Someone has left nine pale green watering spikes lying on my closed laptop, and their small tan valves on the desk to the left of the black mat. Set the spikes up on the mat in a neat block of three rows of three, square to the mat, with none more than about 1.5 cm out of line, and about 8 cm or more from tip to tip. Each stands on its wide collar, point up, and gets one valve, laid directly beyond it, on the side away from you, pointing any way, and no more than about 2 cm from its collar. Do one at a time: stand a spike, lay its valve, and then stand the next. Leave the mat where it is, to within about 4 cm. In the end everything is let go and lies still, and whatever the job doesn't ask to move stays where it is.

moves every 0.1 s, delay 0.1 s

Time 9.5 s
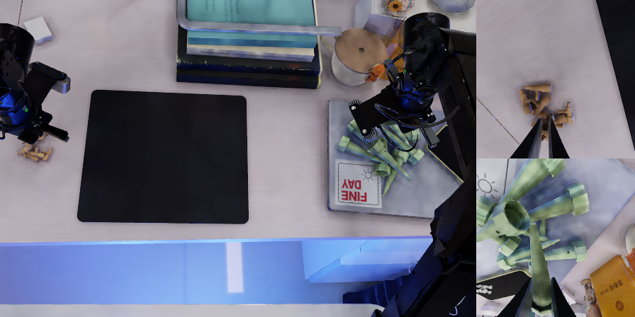C567 R596689350521597507466500594017 L432706340502600505591500458007

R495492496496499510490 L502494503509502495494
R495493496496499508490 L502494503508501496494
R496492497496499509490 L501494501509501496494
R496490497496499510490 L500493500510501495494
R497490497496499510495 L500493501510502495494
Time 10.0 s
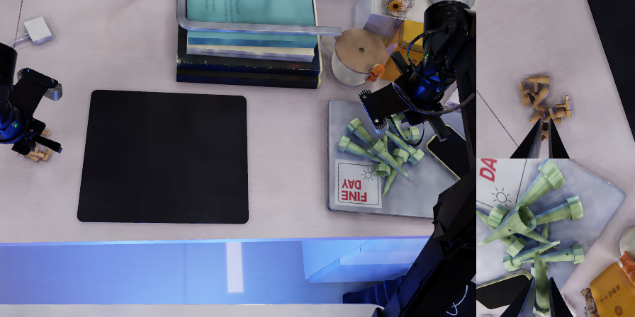C567 R595686350507600501465501594008 L431705337508598516591500458007

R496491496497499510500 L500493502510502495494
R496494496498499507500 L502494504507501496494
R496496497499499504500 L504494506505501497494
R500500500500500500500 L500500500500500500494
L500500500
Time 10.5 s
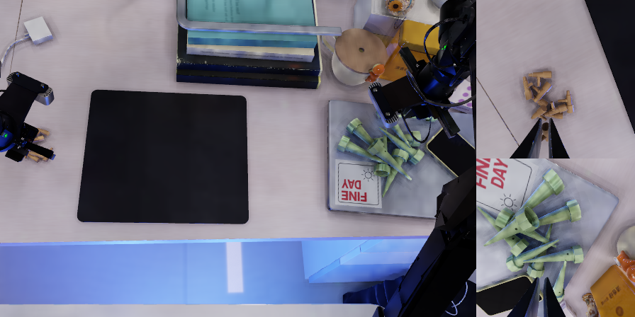C567 R595684350498600498465501594005 L430705336511597524591500458007

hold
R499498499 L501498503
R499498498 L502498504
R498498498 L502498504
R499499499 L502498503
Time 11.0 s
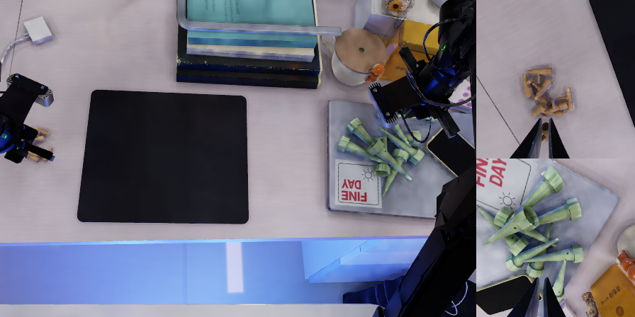C567 R595684350499600498465501594005 L430705336510597522591500458007

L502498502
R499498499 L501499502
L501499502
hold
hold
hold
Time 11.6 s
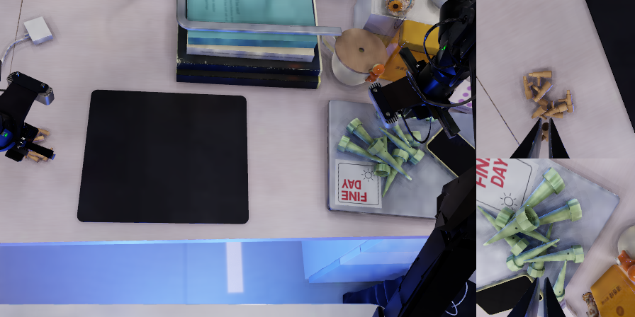C567 R595684350499600498465501594005 L430704336511597523591500458007

hold
R508505506502503500508
R516509512505506500508
R523514517507508500512
R526516518507508500509
R516512513504505500505
R513510512504504500508
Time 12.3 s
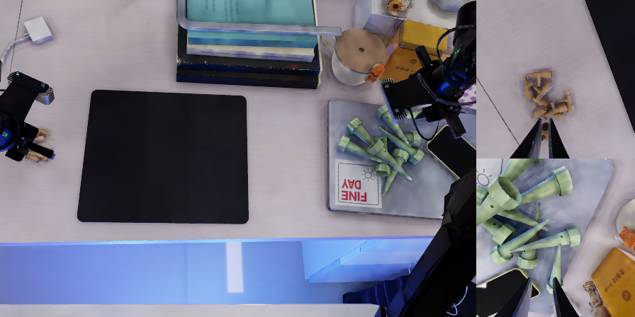C567 R603688354499600506474494596020 L430704336511597523591500458007

R513510513504504501508
R515511513504505501500
R512508509503504500500
R509506508503503500508
R508506508503503500508
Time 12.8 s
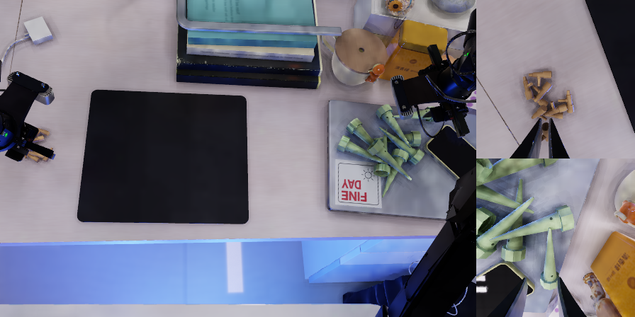C567 R608691358499599511479489597030 L430704336511597523591500458007

R508507507502503500500
R508507506502503500500
R507506507502502500500
R507506507502502500500
R507506507502503501500
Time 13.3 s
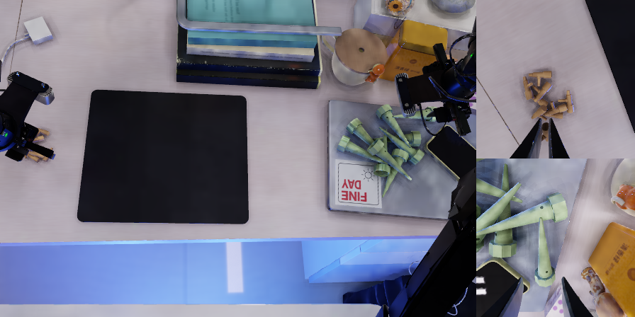C567 R611693360499599514482486597036 L430704336511597523591500458007

R505504505
R503502504
R502502503
R501502503
R501502503
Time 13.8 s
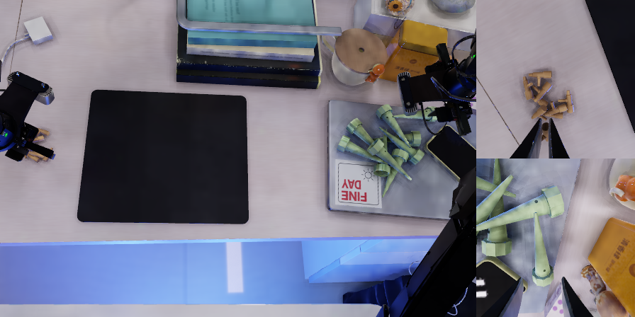C567 R613694361499599515485485598036 L430704336511597523591500458007

R501502502
R501502502
hold
hold
hold
hold
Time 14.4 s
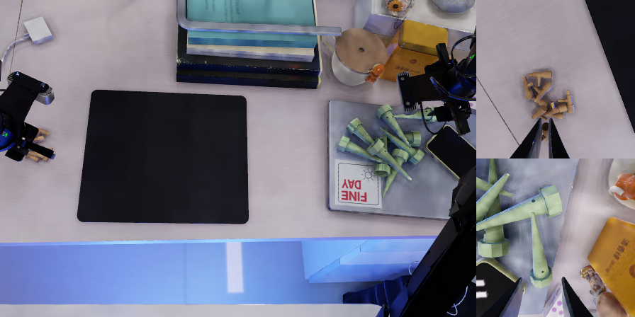C567 R613694361499599515485485598036 L430704336511597523591500458007

R495506499506498504496
R490513499512496508500
R492517501514496508500
R495518505513497506500
R498516504508498503500
R499511504504498501500
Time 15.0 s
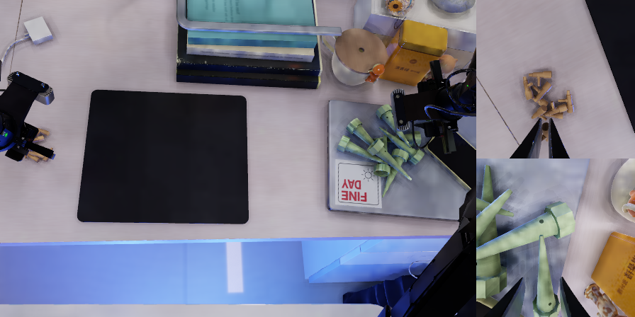C567 R610703360488595528485470594032 L430704336511597523591500458007

R500504503503498499500
R499502501
R499501500500499500474
R499499500500499500474
R499499500500499500487
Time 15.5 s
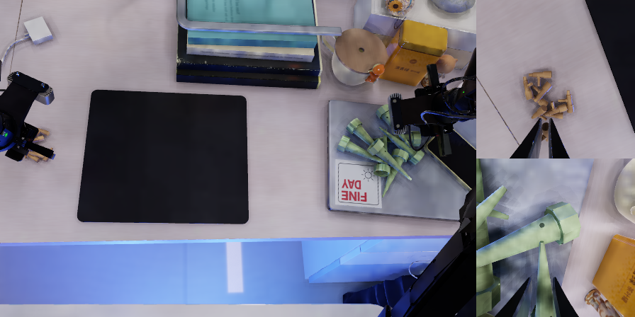C567 R610705361487594531484468593017 L430704336511597523591500458007

R499500499500499500493
R499500499500500500493
R499500499500500500493
hold
hold
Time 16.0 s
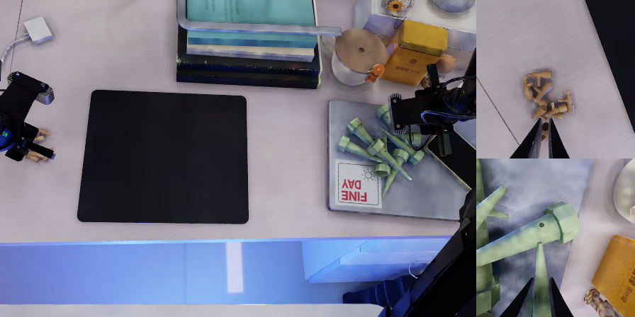C567 R610705361487594531484467593014 L430704336511597523591500458007

R499494500
R499488500
R500480500497500496490
R502476501493501493490
R502475498489502489490
R503477495485503487490
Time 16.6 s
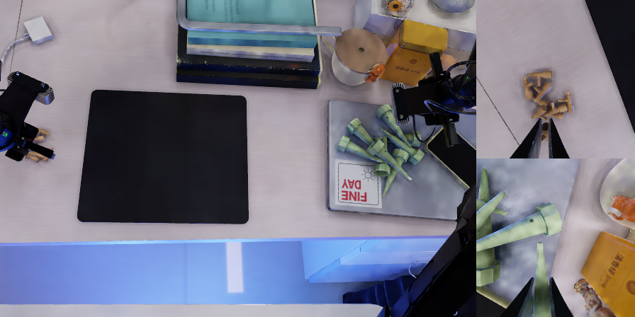C567 R609697362492596527482472594014 L430704336511597523591500458007

R504479493484503486490
R504479493485503487490
R505481492486503488490
R504484492487503489490
R504492493491503493490
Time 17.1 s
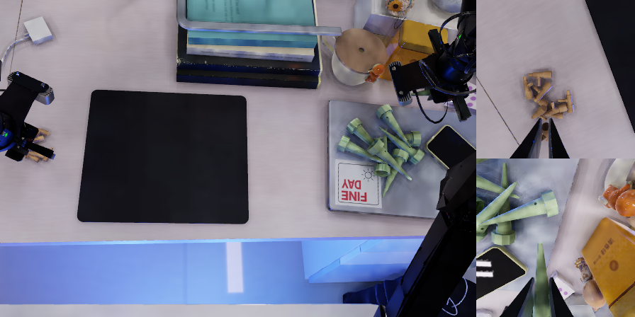C567 R610685362512599508480494598014 L430704336511597523591500458007

R503499494495502496490
R504501496497501498490
R505501498
R504502498
R504501499
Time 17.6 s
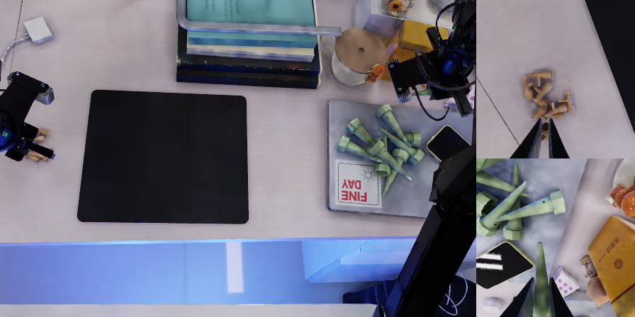C567 R609684361515599502481501598014 L430704336511597523591500458007

R503501499
R502501499
hold
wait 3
R493499501505505501490 L500491499
R486499501510509501490 L500481499
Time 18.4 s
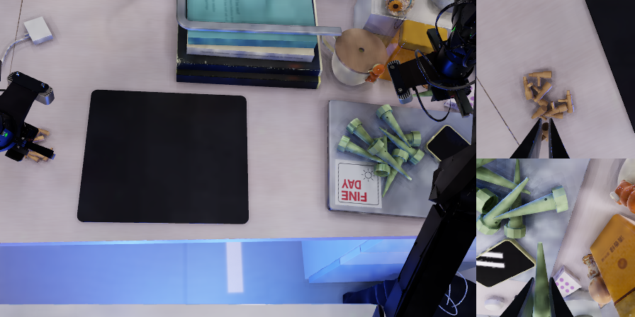C567 R610685360516599501483502598014 L430704336511597523591500458007

R477495503516512502490 L500471498
R470492507519513503490 L500467497
R467493507519514505490 L505480498500504498494
R467495507519514506490 L511494500500508496494
R467495507519514506490 L519501504500511495494
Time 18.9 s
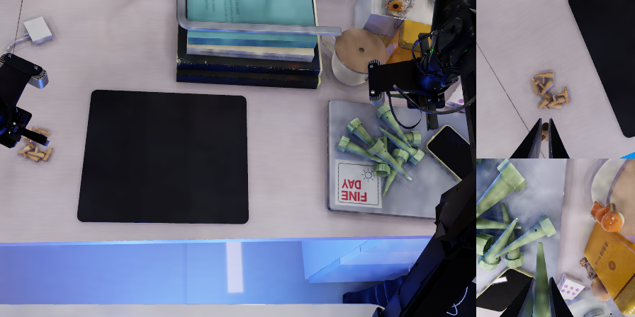C567 R599685358515597518502481598014 L431693338513596525590499456007

R467494507519514507490 L524501508500512495494
R467493507519514508490 L527500510501512495494
R467493507519514509490 L527500511502511495494
R466494507519513509490 L527500511502511495494
R467494507518513510490 L527500512502511495494
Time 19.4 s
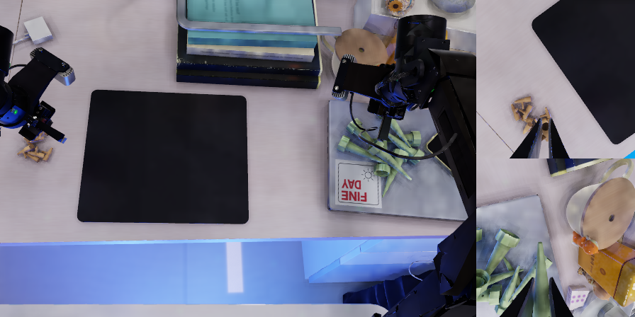C567 R583684358512591540525458587014 L442694342525594523581493441007

R468493507518513510490 L528500512503511495494
R469493507518513511490 L528500512503511495494
R468493506519512512490 L528499512503512495494
R468493506519512512490 L528499512504511494494
R468492507518512513490 L528499511504511494494
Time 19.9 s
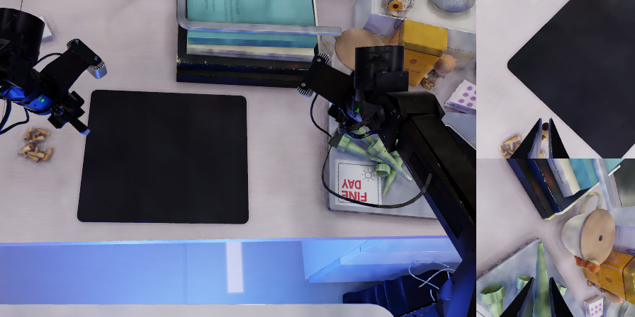C567 R568685357508580559547445569014 L454694348535591521569490428007

R468492507518511514490 L528499512504511494494
R468492506518511514490 L528499512504511494494
R467492506518510515490 L528499511504511494494
R468492506518510516490 L529499511505511494494
R468491506518509516490 L529499511505511494494
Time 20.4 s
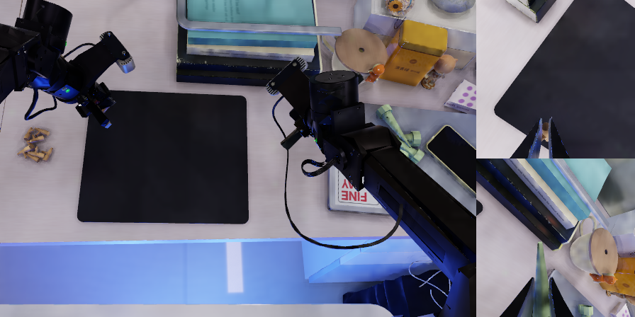C567 R553686357504566575567443547014 L467695354546587520556489418007

R468491506518509517490 L529499512505511494494
R468493505518508517490 L528498512505510494494
R468495504517507518490 L528498511505510494494
R467493504517507518490 L529498511506510494494
R468493504517506519490 L529499511506511494494
